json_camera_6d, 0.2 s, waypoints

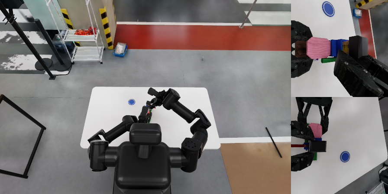R 39 70 1392, -48 32 82, 30 -82 49, 28. L 13 148 1448, 20 -23 95, 95 27 -13, 36. Camera 1384, 1 -54 -84
{"right": {"position": [0.039, 0.070, 1.392], "rotation": [-0.824, -0.483, -0.297, 0.302, -0.817, 0.492], "gripper": 0.028}, "left": {"position": [0.013, 0.148, 1.448], "rotation": [0.223, -0.937, -0.269, 0.955, 0.266, -0.134], "gripper": 0.036}}

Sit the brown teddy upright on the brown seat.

{"right": {"position": [0.038, 0.070, 1.392], "rotation": [-0.824, -0.483, -0.296, 0.301, -0.817, 0.492], "gripper": 0.025}, "left": {"position": [0.012, 0.150, 1.450], "rotation": [0.224, -0.937, -0.269, 0.954, 0.267, -0.135], "gripper": 0.000}}
